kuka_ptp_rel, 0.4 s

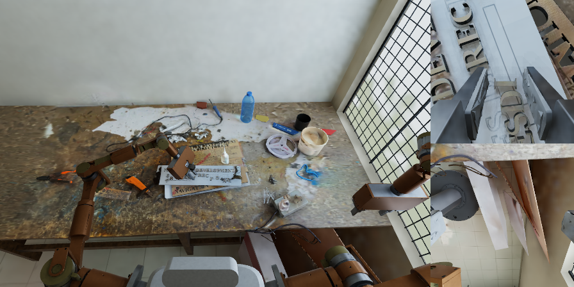R joints 65 5 -9 -115 136 124 64, 196 -532 333, -1 2 -100, -1 -100 -2, 84. L joints 7 67 -19 -77 -110 73 49, 511 93 44, -22 -47 -86, -93 37 3, 23. Camera -85 -40 1053, 63 1 -78, 0 -100 -2

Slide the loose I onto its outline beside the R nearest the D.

L: PTP_REL {A1 0.16, A2 0.29, A3 0.05, A4 -0.03, A5 0.26, A6 -0.24, A7 -0.18}
L: GRIP(22.7)
